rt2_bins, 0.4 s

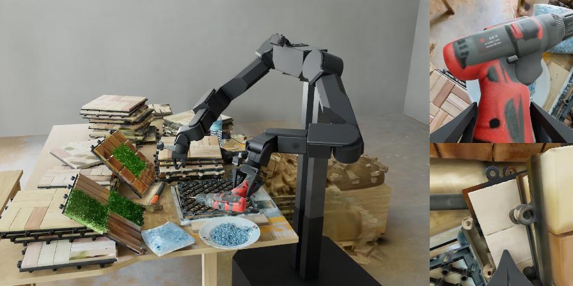R 511 -113 86, 14 -22 -96, -43 -89 14, 0. L 417 396 187, 50 23 -83, 42 -91 1, 57. Camera 984 1687 878, -32 -88 -34, -94 34 0

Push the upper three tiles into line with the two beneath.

0 137 146 149 113 131 131 255 128 128 128 128 128 128 213
